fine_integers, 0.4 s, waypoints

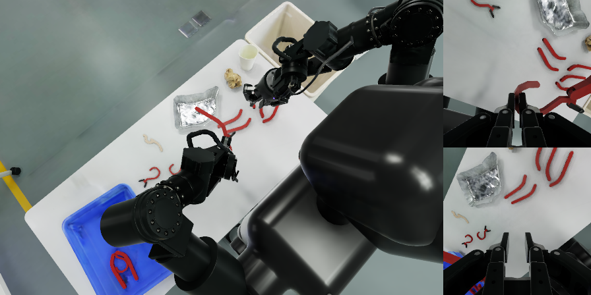R 300 -149 338, 19 11 -98, -75 -62 -22, 25. L 252 38 303, 18 -22 -96, 51 -81 29, 8. Camera 112 169 1121, 19 -18 -96, -67 -74 0
30005,-14938,33843,-26684,12696,-1926,2503,25189,3764,30280,27559,7985,1663,776

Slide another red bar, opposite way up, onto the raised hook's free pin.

30778,-21198,26222,-25397,16636,-1613,2616,23470,4130,33834,24276,10052,-2764,0
